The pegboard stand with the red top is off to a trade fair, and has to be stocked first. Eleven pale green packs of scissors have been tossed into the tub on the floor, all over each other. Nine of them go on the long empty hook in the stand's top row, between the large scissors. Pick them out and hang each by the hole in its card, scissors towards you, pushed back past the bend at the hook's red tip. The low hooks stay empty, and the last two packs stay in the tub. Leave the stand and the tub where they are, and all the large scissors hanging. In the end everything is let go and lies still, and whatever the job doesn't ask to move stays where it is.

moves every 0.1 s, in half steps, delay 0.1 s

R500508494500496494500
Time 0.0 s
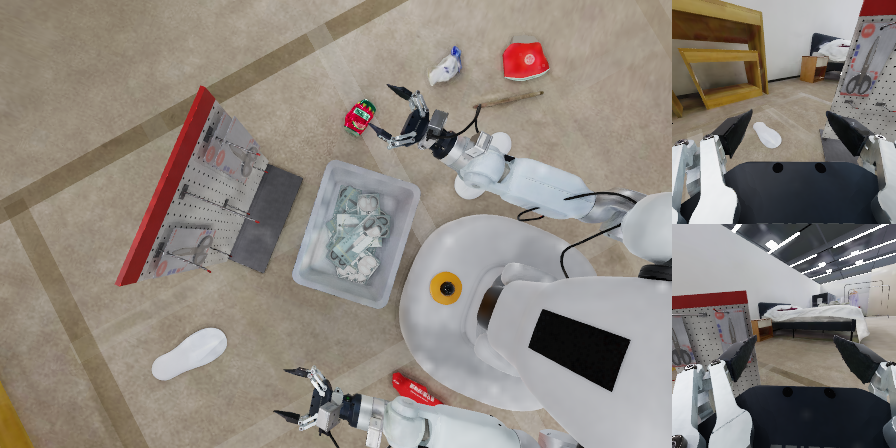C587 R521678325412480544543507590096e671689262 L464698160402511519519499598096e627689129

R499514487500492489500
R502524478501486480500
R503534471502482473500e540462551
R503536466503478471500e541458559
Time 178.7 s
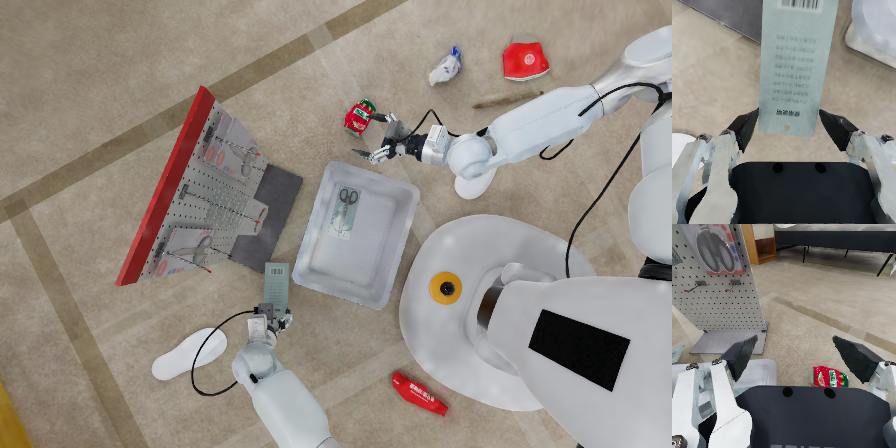C587 R514720322416542533537500593095e651648329 L450778193499597523600499506080e511653131

L497498503
L496498502
L496498502
L497498503
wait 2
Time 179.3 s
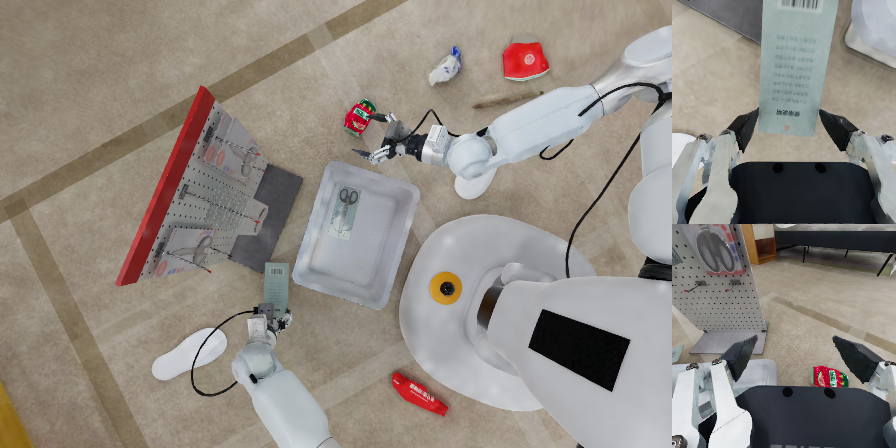C587 R514720322416542533537500593095e651648329 L449777193499597523600499507080e511651129

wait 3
L502476499
L504452498
L510434503
L521428509502504499490
L544446523502506499490
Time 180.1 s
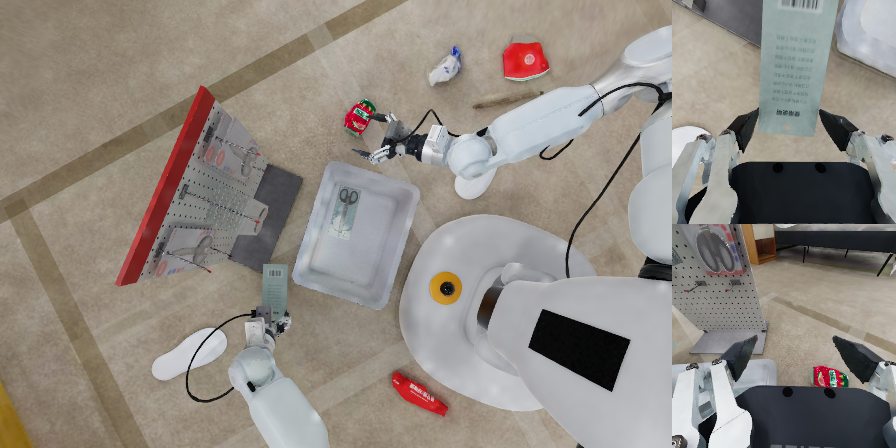C587 R514720322416542533537500593095e651648329 L451765193499597523600500506080e511647124

L560466531501506502490
L555486529502506499490
L557494528501506497490
L563502526499506498490
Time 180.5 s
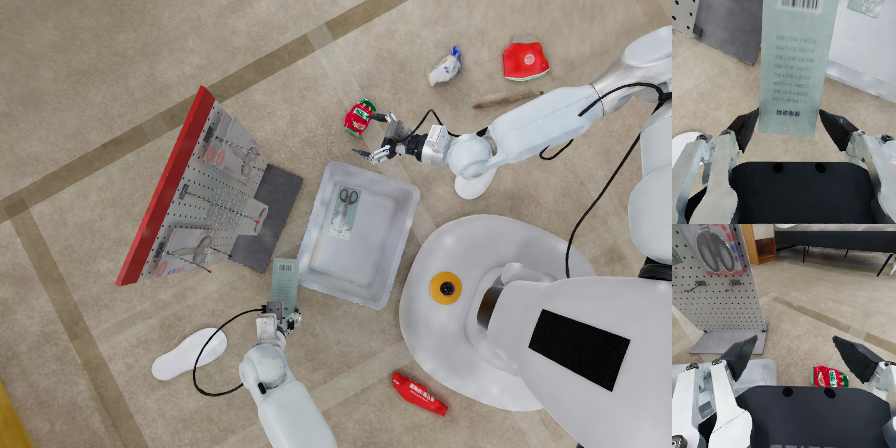C587 R514720322416542533537500593095e651648329 L461762199499597523600500503080e512644119

L566504529501508497490
L567502531502508499490
L568502528500506500490
L568502528499506498490e496490502
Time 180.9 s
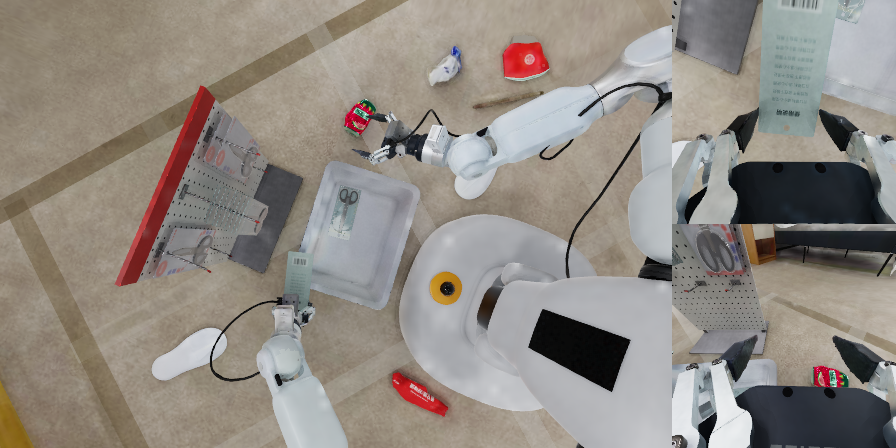C587 R514720322416542533537500593095e651648329 L472762204500597523600500499080e513644118

L566500529499506498490e493488505
L566500529500508500490
L567502531501508497490
L570504530499506498490
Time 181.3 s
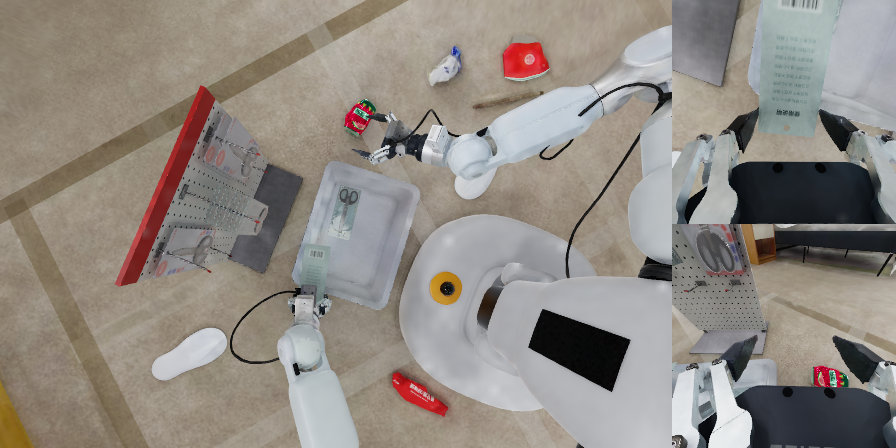C587 R514720322416542533537500593095e651648329 L483762210501597523600500494080e512643119

L570502530499506498490e486486519
L570502528499508498490
L563500526498508501490
L570502528499508498490
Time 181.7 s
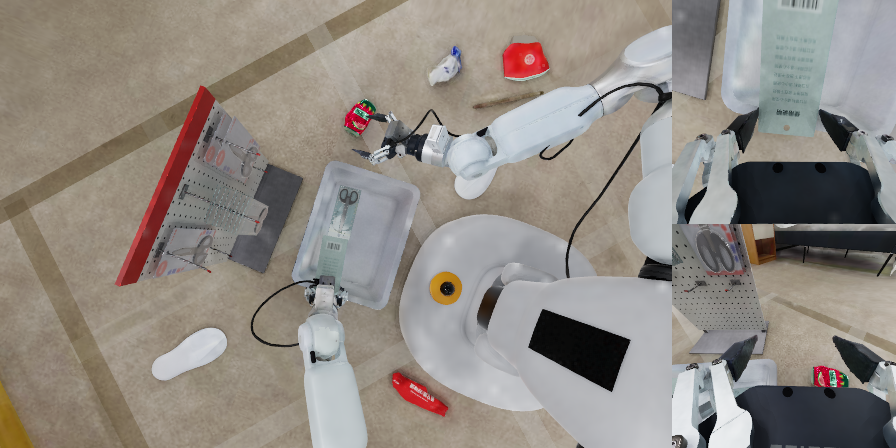C587 R514720322416542533537500593095e651648329 L497762217502597523600500491080e509641123

L564502525499510498490
L561514523497508499490e484490535
L564522525498506501490e486500540
L561522523500506500490
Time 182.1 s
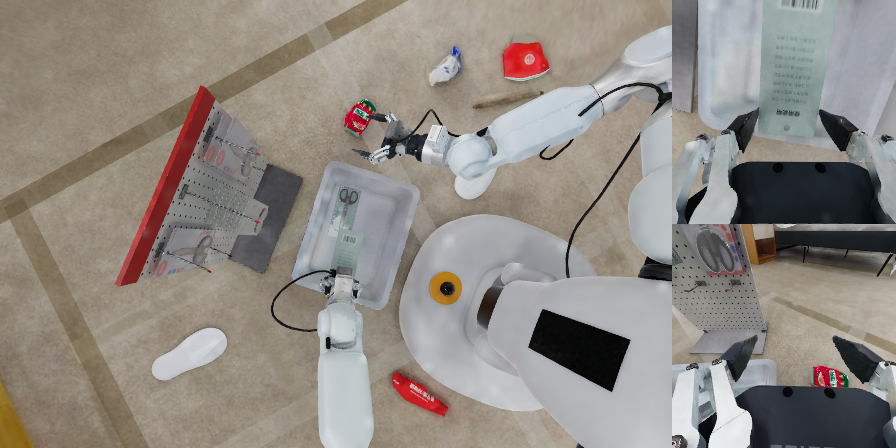C587 R514720322416542533537500593095e651648329 L508764223503597523599501487080e507641129

L549540514
L539562510499504498490e494522544
L529558503e491510547
L511560495
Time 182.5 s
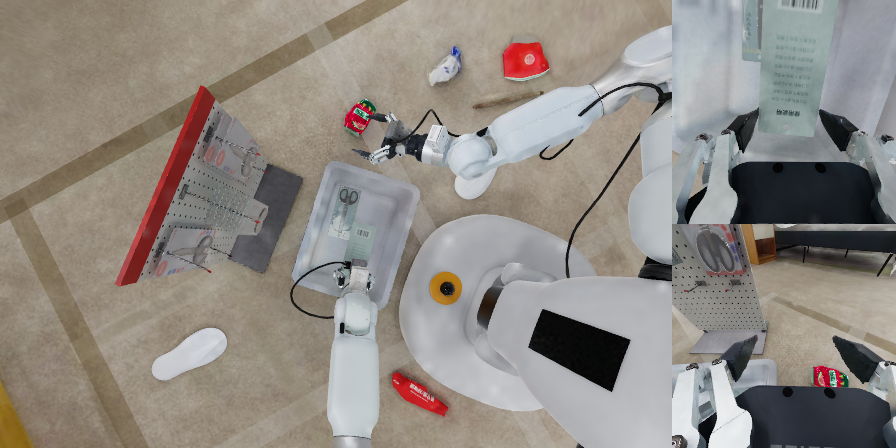C587 R514720322416542533537500593095e651648329 L515772226504597523599499484080e506644136

L500568496
L506558493
L507560491e499516539
L503568497e500520548
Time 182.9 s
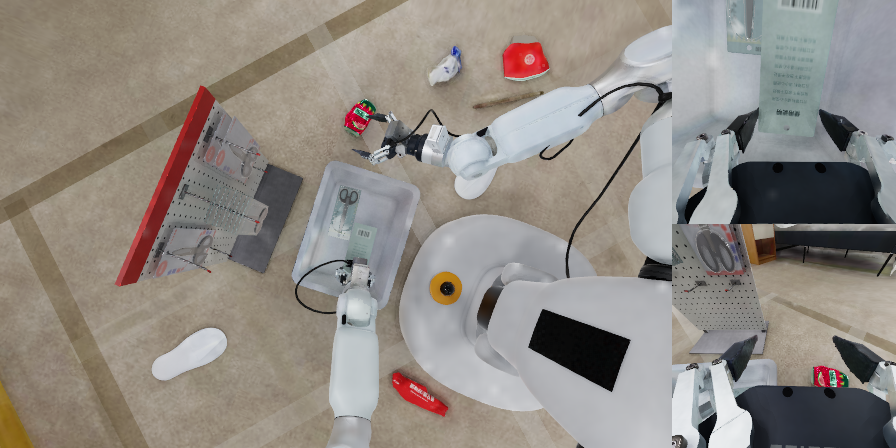C587 R514720322416542533537500593095e651648329 L516783227504597524599500485080e506648142

L500552489
L499538487
L502534495
L507536495
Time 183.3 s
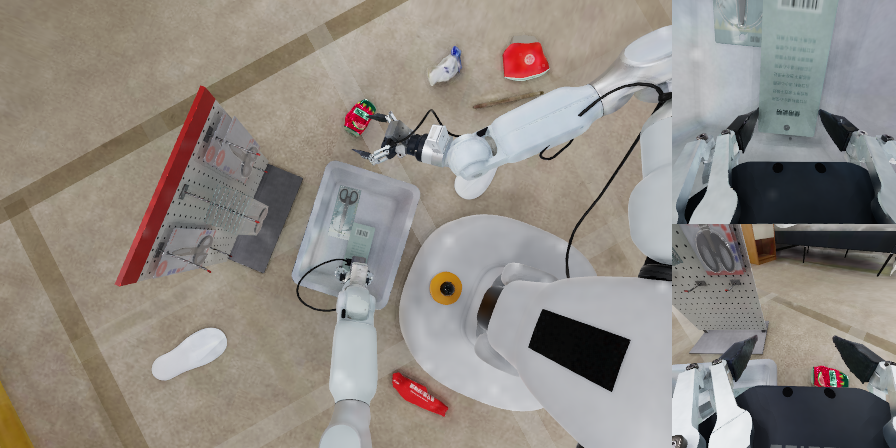C587 R514720322416542533537500593095e651648329 L515793226504597523599500484080e507651148

L506534493e502510525
L504522494499500498516e498502522
L499510492498502501516
L495502493498500501513
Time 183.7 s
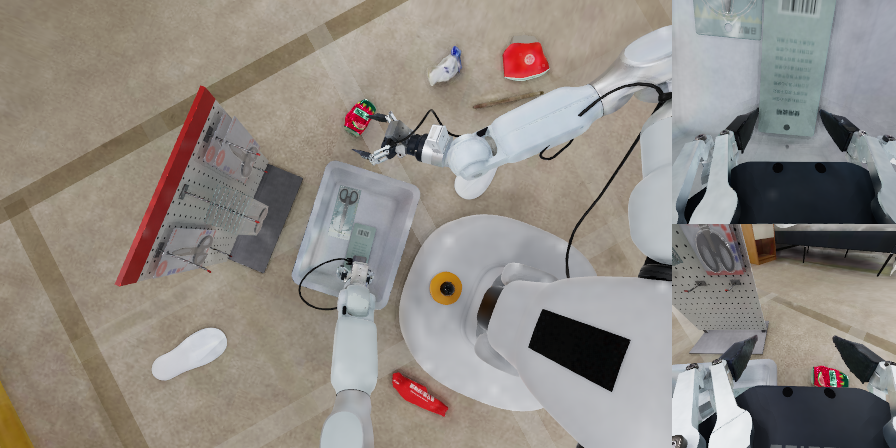C587 R514720322416542533537500593095e651648329 L516796226504597523599499484089e507653151

L501502497498500501506
L503502497
L503502497
L503502497
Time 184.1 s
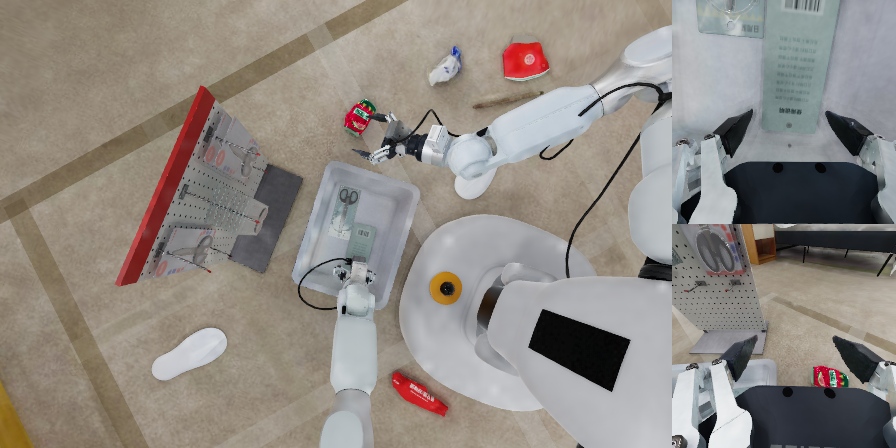C587 R514720322416542533537500593095e651648329 L516796225504597522599500484095e506651150

L503502497
L503482497
L500464496
L496436495
L496416495
L496402495506496500500
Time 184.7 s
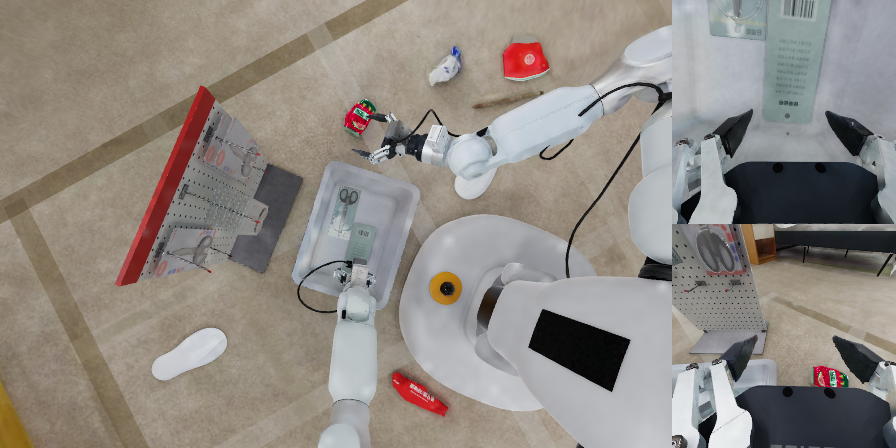C587 R514720322416542533537500593095e651648329 L515785223504598521599500484095e505645145

L494400492508494499500
L494396481510490498500e493418440
L492388481512490497500e498412436
L493398477508492499500
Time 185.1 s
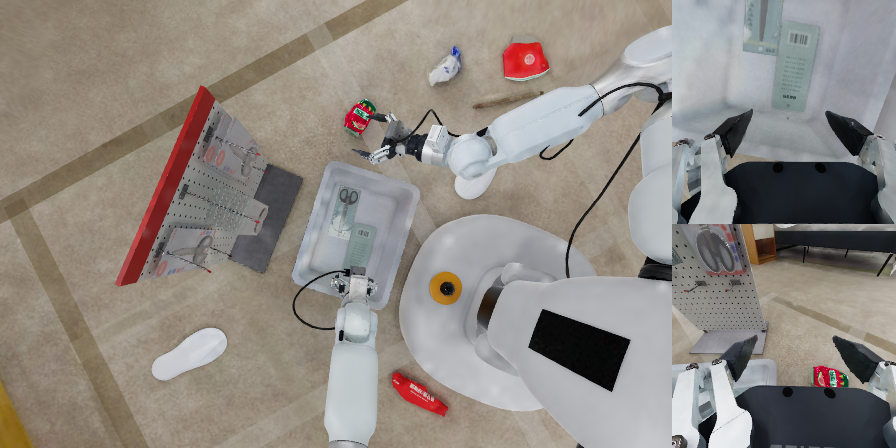C587 R514720322416542533537500593095e651648329 L513765220503596528600500491095e504632133

L498412479508492499500
L503448490506496500500
L502480499e501482493
Le497492508
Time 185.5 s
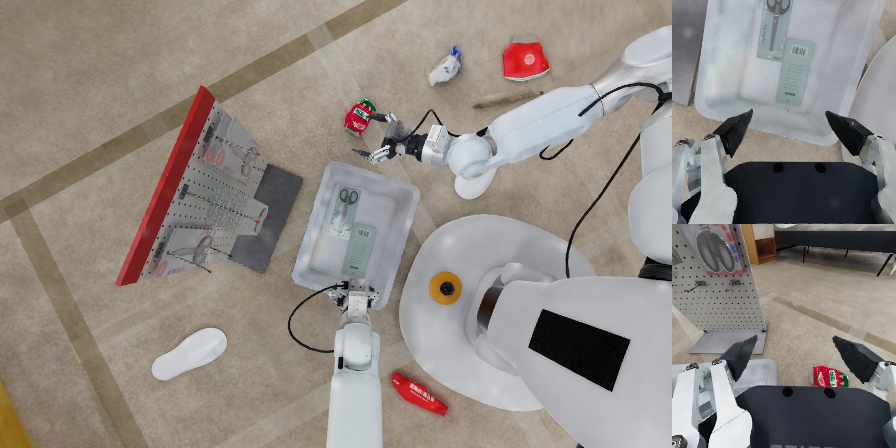C587 R514720322416542533537500593095e651648329 L513754217502595532600499495095e505623125

hold
hold
hold
hold
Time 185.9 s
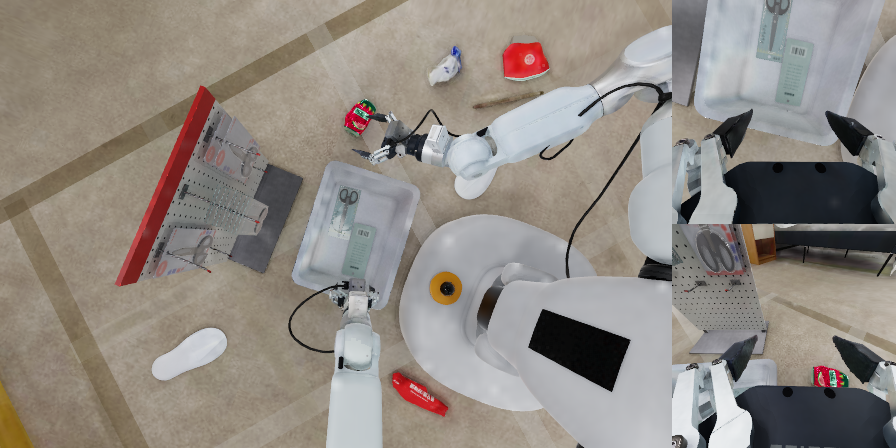C587 R514720322416542533537500593095e651648329 L513754217502595531600499494095e505622125

hold
hold
hold
hold
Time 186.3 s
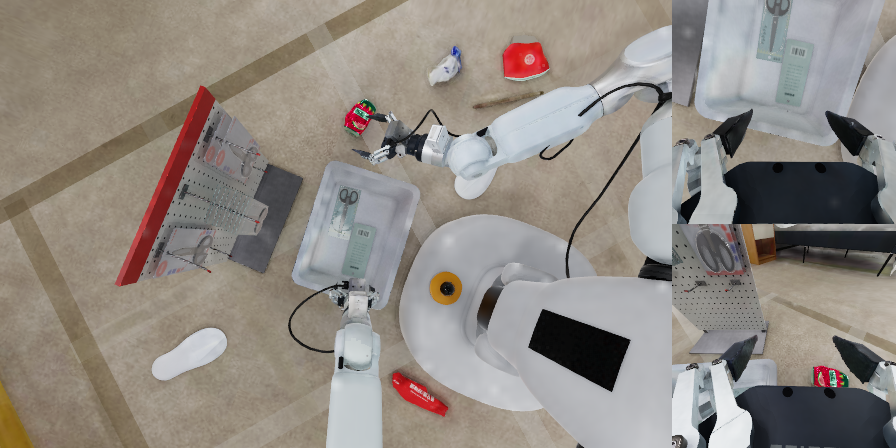C587 R514720322416542533537500593095e651648329 L513753217502595532600499494095e505622125

hold
hold
hold
hold
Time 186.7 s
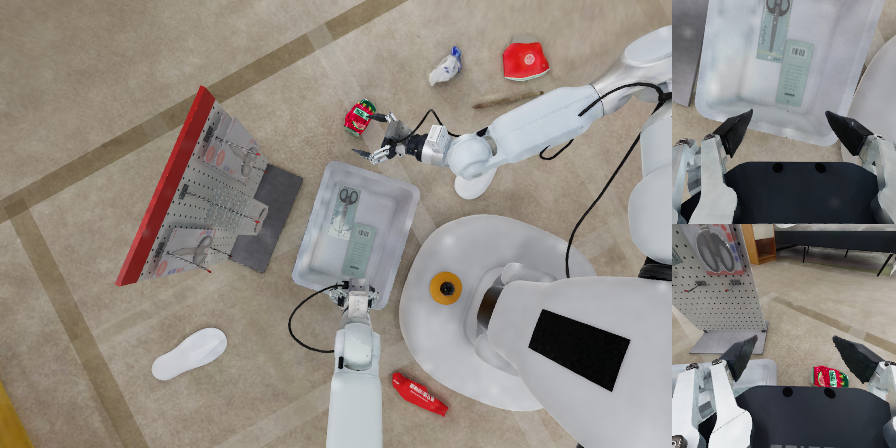C587 R514720322416542533537500593095e651648329 L513753217502595532600499494095e505622125

hold
hold
hold
hold
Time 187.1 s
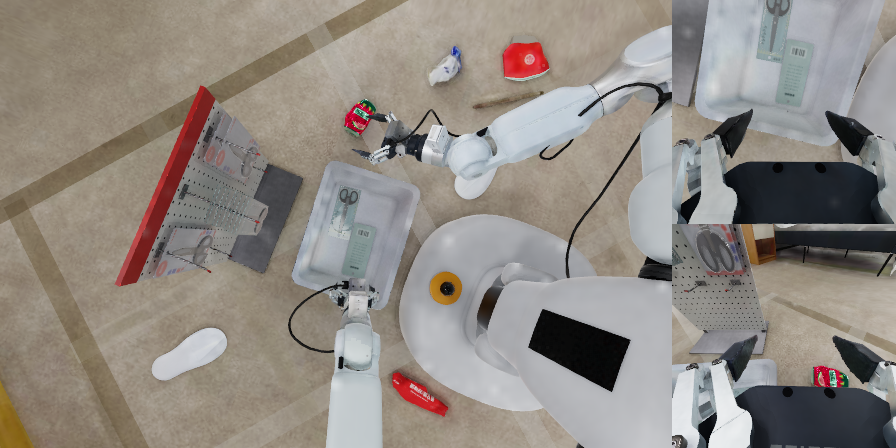C587 R514720322416542533537500593095e651648329 L513753217502595532600499494095e505622125

done
